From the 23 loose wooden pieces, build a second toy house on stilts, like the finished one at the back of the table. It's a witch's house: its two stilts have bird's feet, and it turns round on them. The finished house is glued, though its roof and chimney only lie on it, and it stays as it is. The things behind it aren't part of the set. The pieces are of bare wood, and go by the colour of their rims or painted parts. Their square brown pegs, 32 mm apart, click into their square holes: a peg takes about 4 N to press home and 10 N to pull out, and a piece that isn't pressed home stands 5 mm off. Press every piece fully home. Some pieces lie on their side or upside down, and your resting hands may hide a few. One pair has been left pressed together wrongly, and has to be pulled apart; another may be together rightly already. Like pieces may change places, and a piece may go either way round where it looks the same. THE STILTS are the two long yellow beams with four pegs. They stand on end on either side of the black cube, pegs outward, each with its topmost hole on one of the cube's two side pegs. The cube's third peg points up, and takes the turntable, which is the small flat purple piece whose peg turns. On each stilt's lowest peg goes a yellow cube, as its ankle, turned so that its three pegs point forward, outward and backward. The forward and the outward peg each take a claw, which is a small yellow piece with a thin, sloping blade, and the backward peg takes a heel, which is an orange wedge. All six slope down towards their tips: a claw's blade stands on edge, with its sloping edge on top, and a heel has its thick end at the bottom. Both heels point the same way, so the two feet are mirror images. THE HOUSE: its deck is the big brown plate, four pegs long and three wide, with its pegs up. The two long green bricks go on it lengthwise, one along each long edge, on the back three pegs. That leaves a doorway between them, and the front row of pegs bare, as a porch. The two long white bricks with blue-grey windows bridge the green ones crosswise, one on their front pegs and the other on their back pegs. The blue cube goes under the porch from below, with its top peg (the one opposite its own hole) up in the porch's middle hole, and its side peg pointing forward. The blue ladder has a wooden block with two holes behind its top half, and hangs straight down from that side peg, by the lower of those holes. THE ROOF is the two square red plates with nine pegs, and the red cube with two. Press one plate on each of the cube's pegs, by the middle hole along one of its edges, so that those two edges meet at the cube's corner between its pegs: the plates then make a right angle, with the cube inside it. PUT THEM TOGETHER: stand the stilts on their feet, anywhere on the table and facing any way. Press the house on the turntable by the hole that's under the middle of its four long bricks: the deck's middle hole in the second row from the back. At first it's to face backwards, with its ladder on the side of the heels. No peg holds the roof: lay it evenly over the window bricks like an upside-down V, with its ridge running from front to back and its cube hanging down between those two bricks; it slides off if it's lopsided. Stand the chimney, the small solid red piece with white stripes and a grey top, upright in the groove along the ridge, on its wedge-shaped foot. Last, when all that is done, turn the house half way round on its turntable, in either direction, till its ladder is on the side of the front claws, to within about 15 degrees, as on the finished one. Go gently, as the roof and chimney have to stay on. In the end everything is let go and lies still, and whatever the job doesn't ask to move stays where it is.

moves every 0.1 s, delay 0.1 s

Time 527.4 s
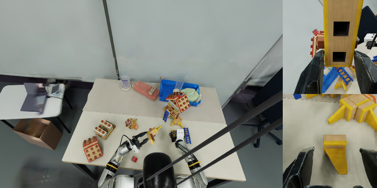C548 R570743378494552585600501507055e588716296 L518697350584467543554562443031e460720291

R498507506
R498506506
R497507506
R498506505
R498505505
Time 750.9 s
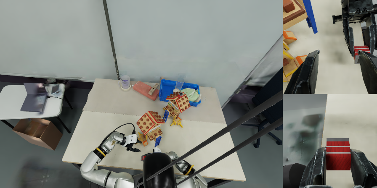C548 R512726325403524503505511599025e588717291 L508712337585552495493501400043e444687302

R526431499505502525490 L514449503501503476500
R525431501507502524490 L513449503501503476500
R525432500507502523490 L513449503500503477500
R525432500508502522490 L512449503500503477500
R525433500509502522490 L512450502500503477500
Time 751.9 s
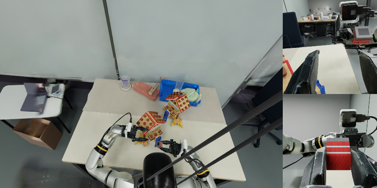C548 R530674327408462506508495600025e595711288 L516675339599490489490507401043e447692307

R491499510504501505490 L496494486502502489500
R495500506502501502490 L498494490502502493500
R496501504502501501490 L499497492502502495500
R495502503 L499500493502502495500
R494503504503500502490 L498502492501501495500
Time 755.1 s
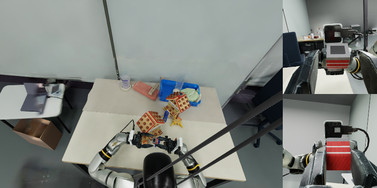C548 R525675331412453503509490599025e587717294 L523674331595473487490512401043e449700305

L501501501499500500460
L501501500499500500460
L501501501499500500471
L500501500500500501476
L500501500500500501476
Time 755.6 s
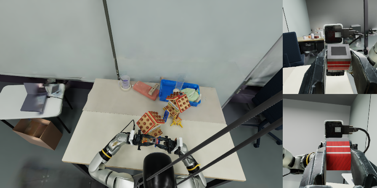C548 R525675331412453503509490599025e587717294 L523674331595473488491511401025e449700305

L500501500500500500476
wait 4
R499500500499501500520
R499500500500501500520
R510506500500500500516
R521512499
R527510512497506496500
R527504522494512492500
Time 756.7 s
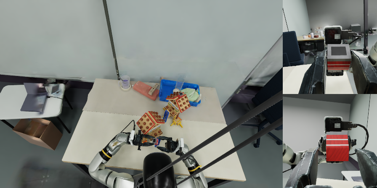C548 R528678331411455504510490599043e589716292 L524674331596473488490511401025e449700305

R524501529492515488500 L489502503
R523501533490516488500 L479505505500499500490
R522500535490516488500 L471508515498493505490
R522498535491516488500 L469508522497487509490
R522498535491516488500 L470507528495484511490
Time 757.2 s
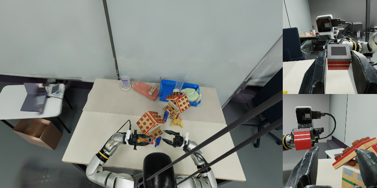C548 R537680344407475528529498596043e597707291 L517678334597477493494509401025e447698301

R522498535491517488500 L472507531495483511490
R520498531492515490500 L481500536495483511490
R517498527493513492500 L489495540495482511490
R512498516496508496500 L501488540494482511490
R507498508498504499500 L508488538492482512490
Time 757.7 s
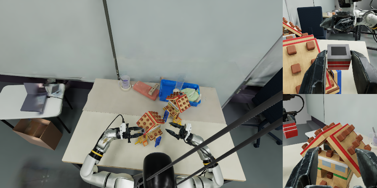C548 R544680357413495548548502588043e601698294 L509678348598495518518505402025e444689300

R504498503 L514486534491482512490
R503497502 L516488533490481513490
R503497501 L517491529490482512490
R503497501 L515493526491484510490
R502497501 L511497522491486508490
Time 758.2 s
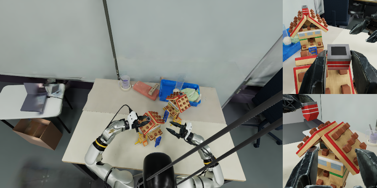C548 R545680358413497550550503587043e601697295 L517669361590514541541503409025e449680311

R502497501 L504499515495491505490
R501498500 L503500512496493504490
L504499512497494504490
L507495511498494503490
L504497511498494503490
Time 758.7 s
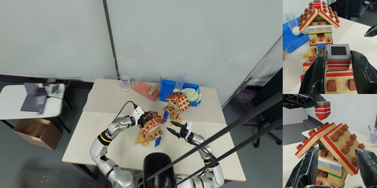C548 R545680358414496550550503586043e601697295 L521668367583524550552502414025e454675318

L502499508498496502490
L500500505
L499504503
L500505501e501509502
L500504501e501510502
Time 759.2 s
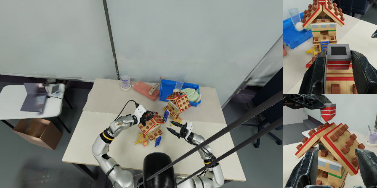C548 R545680358414496550550503586043e601697295 L522670369581528552555500416025e456674320

L499498501
L497495502503498500490
L498495501
L499496501
L499496501
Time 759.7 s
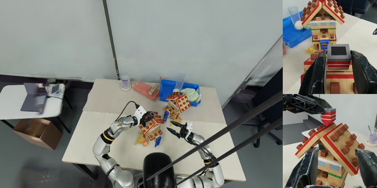C548 R545680358414496550550503586043e601697295 L522672369580527553555500416025e456677320

L499496501
L499496501
L499497501
L500498500
L500498500
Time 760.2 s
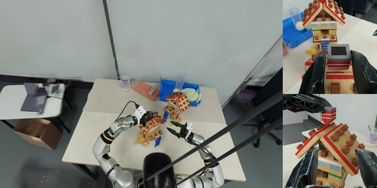C548 R545680358414496550550503586043e601697295 L522671369580527554555501417025e456677320

hold
hold
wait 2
L500503500
L500506501
L500507501
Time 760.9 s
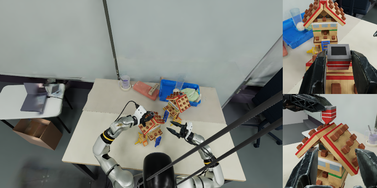C548 R545680358414496550550503586043e601697295 L522671370580527554556501417025e456677320

L500507501501501500490
L500507501
L500505501
L500503501
L500503500
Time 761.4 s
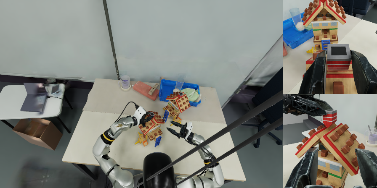C548 R545680358414496550550503586043e601697295 L521673370580526554555502417025e456678320

L500503500
L500503500
L500503500
L500503500
L500502501
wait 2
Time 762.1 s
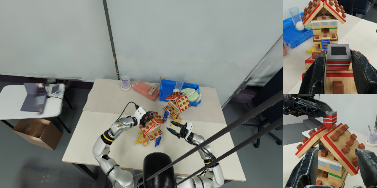C548 R545680358414496550550503586043e601697295 L522673370580526553555502416025e456678320

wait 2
L500501499
L499501499
L499502499
L499502500
L499503500
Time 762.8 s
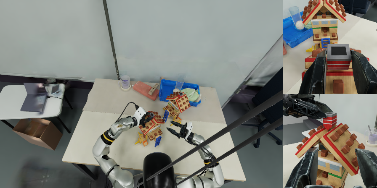C548 R545680358414496550550503586043e601697295 L521674370580526553555502416025e455679320

L499503500
L500503500
L500502500
hold
hold
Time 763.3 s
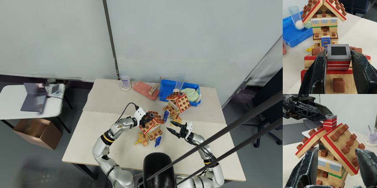C548 R545680358414496550550503586043e601697295 L521675370580526553555502416025e455680320

hold
hold
R501511499494499502463 L499501500500500499520
R502523497488498505463 L499501500500500499520
R503533496483498508476 L489497493
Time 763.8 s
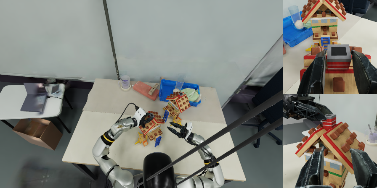C548 R546681358414497550550506586021e601697294 L521676370581526553555501416034e454680319

R504536496481498509495 L480492487501500499488
R503534495482498509500 L471489482500500499486
R502531495484497508500 L471488479499502499492
R501525496487498507500 L474488483
R502528496486498507500 L477489485
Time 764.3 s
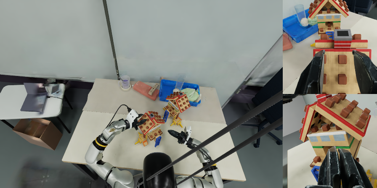C548 R547695356413499549546532583002e600702290 L510673365579526555557503418031e448678311

R502532495483497508500 L479491486
R502537495481497509500 L480492488
R502538495480497510500 L484492490
R501536495481498509500 L491494495
R499532496483498508500 L496496498
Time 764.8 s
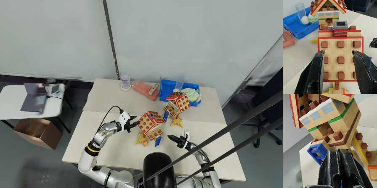C548 R549709354411500546538557573002e598705288 L501670360580527554555503417031e444675303

R498527496486498507500
R498517497491498505500 Le500505503
R493510500495498503500 Le501505503
R490506502497498502500
R488506503497499501500 L498501502
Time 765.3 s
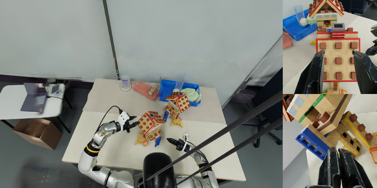C548 R548717354411501545533570564002e597708289 L501669359581525553554502416031e444676303

R490507502497499501500
R490505502
R490504502
R490503502
R491502502
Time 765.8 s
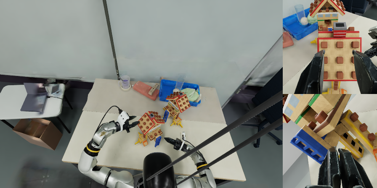C548 R545718355411500545532571562002e595710291 L501669359581526553555501416031e444676303

R493502501
R495502500
R496502499
R497501499
R497501499
R496501499
R497500499
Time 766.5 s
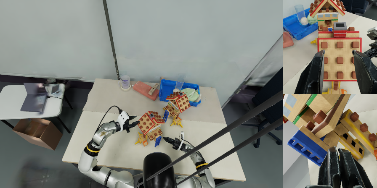C548 R544719356411501545532572562002e595710292 L501669360581525553555501416031e444676303

hold
hold
hold
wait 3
R495499500
R491498500
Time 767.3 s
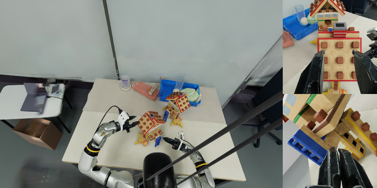C548 R543719356410501544531572562002e594711292 L501669360581525553555501416031e444676303

R490498498
R491498496
R494499496
R495500496
R496500496
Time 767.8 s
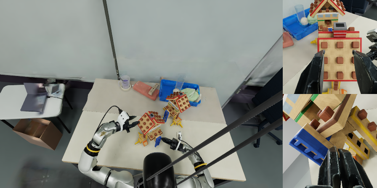C548 R539718355410501544532571563002e594711291 L501669360581525553555501416031e444676303

R496500496
R496500495
R495500495
R494499494
R493499494
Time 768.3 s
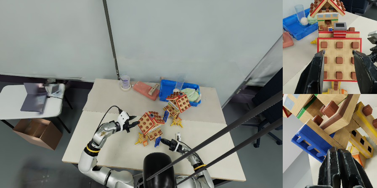C548 R537719353410502544532571563002e593712290 L501669360581525553555501416031e444676303

R492499492
R491500492
R488500491
R485500491
R484500491
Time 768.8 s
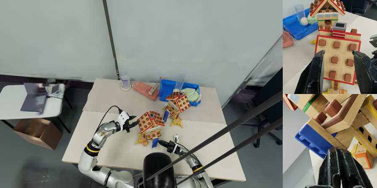C548 R533718350410501544531571563002e593714288 L501669360581525553555501416031e444676303

R483500491
R483501492
R482501493499499500500
R481502495
R481502496
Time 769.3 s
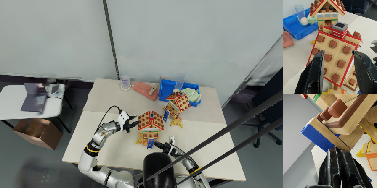C548 R526718347410501544531572563002e590716287 L501669360581525553555501416031e444676303

R480502497
R481501498
R483501499
R485501500
R487501500
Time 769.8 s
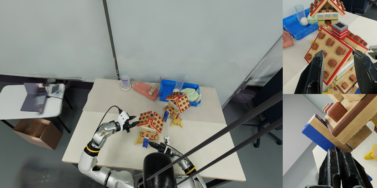C548 R518718347410501543531572562002e586719289 L501669360581525553555501416031e444676303

R489501500
R492502500
R494502500
R499502499
R503501497
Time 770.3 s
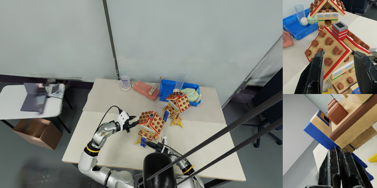C548 R515718347410501543530572562002e584721291 L501669360581525553555501416031e444676303

R506501496
R508500495
R508499495
R506499496
R502498498
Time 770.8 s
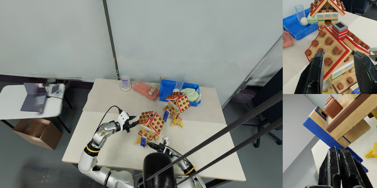C548 R518719346410503543532571563002e586720289 L501669360581525553555501416031e444676303

R500498498
R500499498
hold
hold
hold
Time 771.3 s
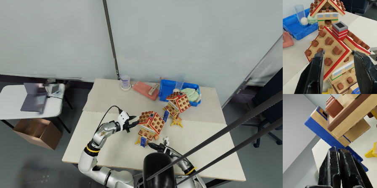C548 R518719346410502543531571563002e586719288 L501669360581525553555501416031e444676303

hold
hold
hold
R508499496 L502512494496501498475
R516499492 L504524487492503497475
R524498491500499500528 L508531480490504495488
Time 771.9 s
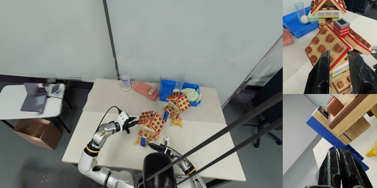C548 R519719344410502543531572562002e587719287 L500673359581527553555497417011e444677302

R527495493501499501528 L510527478492505493500
R528495494501500501517 L510526479492504493500
R526494497 L511523480494504491500
R525493499 L511525479493503490500e499530488
R523493501 L510525480493503490500e501533488
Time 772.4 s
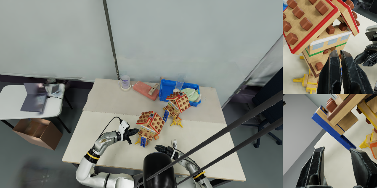C548 R531717341409501542530572562030e594713281 L503689351585527545551477417002e442685294

R522496502 L508526481494501491500
R519497502 L508531481493500492500
R517498502 L508529482494500491500
R515499502 L509528482495499490500
R514500502 L510531481494498489500
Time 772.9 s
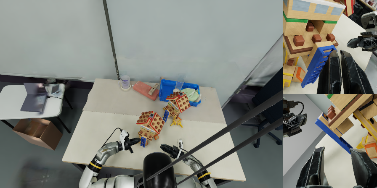C548 R538715341409500542529572563030e597709279 L506703344588518543547458422002e444700286

R512500502 L510528481494499491500
R508501501 L513528483494498490500
R505501501 L517530483493497488500
R503502502 L516525486494497490500
R503502502 L521516496495496491500
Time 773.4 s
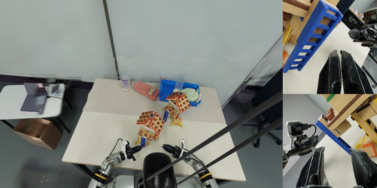C548 R541714341409499542529572563030e598707279 L509716338587507549544442431002e450711276

R503502502 L526509503495496491500
R503502502 L528506506494495490500
R502501501 L519504500495498494500
L517501500497500496500
L516499501
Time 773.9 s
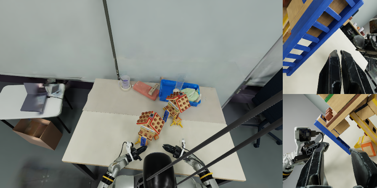C548 R541715341410500543530572563030e598707279 L517720341583501556542433439002e458719275

L517498501499501497500
L515499499
L513499497
L513498498
L513498498
